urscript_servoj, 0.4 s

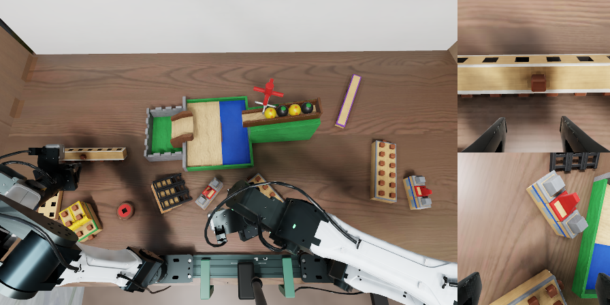R joints 63 74 50 -36 0 -48, 151 30 144, 24 43 -87, 90 24 37, 77. L joints 56 104 55 -14 34 49, 287 525 71, 67 1 -74, 1 -100 -1, 39. Camera 60 37 806, 34 2 -94, 0 -100 -2
servoj([1.0933, 1.2981, 0.8771, -0.6344, 0.0069, -0.8303]) # right
rq_move(39) # right
servoj([0.9855, 1.8230, 0.9635, -0.2448, 0.5963, 0.8612]) # left
rq_move(147) # left

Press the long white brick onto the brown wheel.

rq_move(38) # right
servoj([0.9773, 1.7999, 0.9517, -0.2413, 0.6098, 0.8439]) # left
rq_move(146) # left
